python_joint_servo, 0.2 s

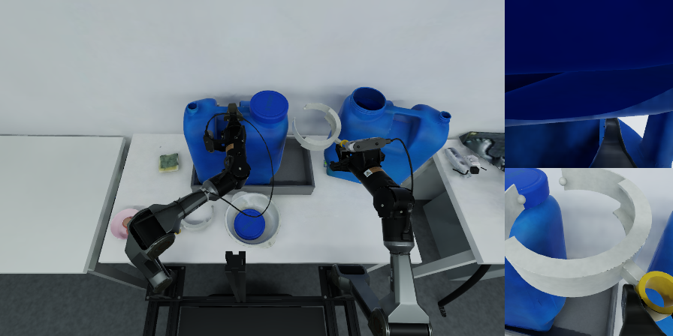R joints -1 54 -68 18 42 -20, 298 -251 390, 89 21 -40, 23 -97 0, 28. L joints -50 98 -83 -82 -55 -15, 439 71 368, 99 11 -1, 1 -1 100, 54. Camera -129 21 996, 51 -2 -86, 0 -100 2
right.servo_j([-0.016, 0.938, -1.182, 0.306, 0.741, -0.357])
right.gripper.move(0.028)
left.servo_j([-0.865, 1.710, -1.441, -1.425, -0.968, -0.254])
left.gripper.move(0.054)

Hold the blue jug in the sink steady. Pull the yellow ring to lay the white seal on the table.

right.servo_j([0.024, 0.820, -1.129, 0.172, 0.862, -0.198])
right.gripper.move(0.009)
left.servo_j([-0.952, 1.637, -1.361, -1.442, -1.066, -0.261])
